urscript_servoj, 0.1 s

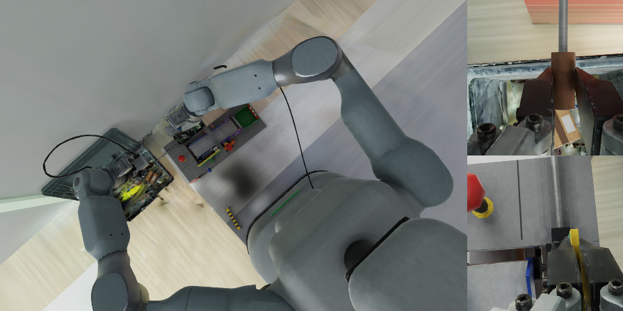R joints 25 81 -89 66 70 -25 -30, 537 142 288, 4 50 -87, 100 -8 0, 4. L joints -18 -43 81 -57 -30 -6 63, 545 308 246, -3 -35 -93, -100 8 0, 13. Camera 294 68 1283, 4 -4 -100, -68 -74 0
servoj([0.4382, 1.4122, -1.5447, 1.1501, 1.2238, -0.4424, -0.5230]) # right
rq_move(245) # right
servoj([-0.3130, -0.7431, 1.4135, -0.9912, -0.5297, -0.1040, 1.1022]) # left
rq_move(223) # left

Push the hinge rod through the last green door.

rq_move(255) # right
servoj([-0.3138, -0.7499, 1.4104, -1.0072, -0.5326, -0.0894, 1.0961]) # left
rq_move(255) # left
